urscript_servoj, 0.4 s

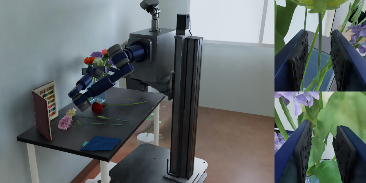R joints -100 92 100 -85 121 74 -99, 512 -150 232, 54 73 41, 84 -47 -28, 20. L joints 37 71 -16 -100 -30 28 -34, 526 -30 240, 46 -83 -31, -85 -51 11, 21. Torso joints 507. Base. Camera -800 1591 844, 49 -80 -34, -85 -52 0
servoj([-1.7511, 1.6108, 1.7416, -1.4811, 2.1163, 1.2844, -1.7212]) # right
rq_move(196) # right
servoj([0.6407, 1.2457, -0.2742, -1.7392, -0.5244, 0.4955, -0.5918]) # left
rq_move(194) # left
set_torso([0.507])
set_base([0.000, 0.000, 0.0000])

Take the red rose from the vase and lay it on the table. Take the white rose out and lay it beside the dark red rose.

servoj([-1.7356, 1.6252, 1.7300, -1.4810, 2.0992, 1.2657, -1.7212]) # right
rq_move(194) # right
servoj([0.6340, 1.2755, -0.2670, -1.6987, -0.5226, 0.4847, -0.5907]) # left
rq_move(192) # left
set_base([0.000, 0.000, -0.0006])
